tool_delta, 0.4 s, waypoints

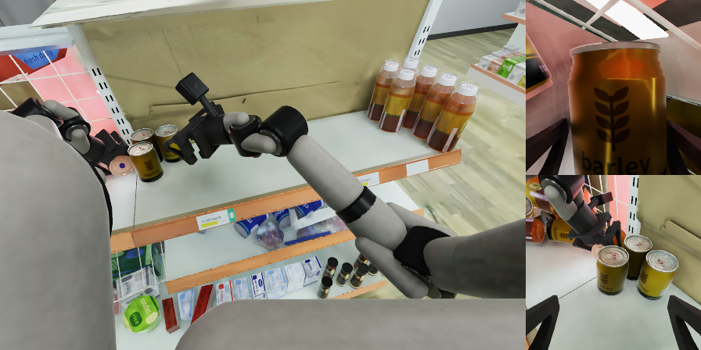R -178 330 450, -87 34 37, 39 0 92, 89. L -408 482 530, 11 87 48, 72 -40 56, 76. Base. Camera 508, -1 71 70, 100 2 0

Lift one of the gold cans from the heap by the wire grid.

R498498502501500499500 L510505500500502501475 B500500500
